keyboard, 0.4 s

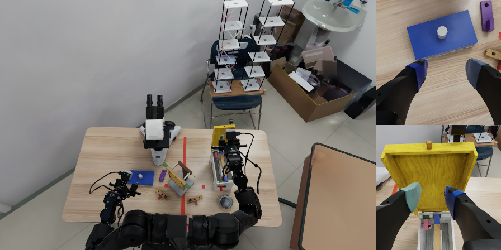R 196 993 544, -3 47 88, 100 -3 5, 28. L -287 1179 369, 20 77 61, 95 1 -31, 45. Camera 1325, 1 85 52, 100 -1 0

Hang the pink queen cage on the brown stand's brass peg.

R> a9 f46 s10 k3 x9 L> x1
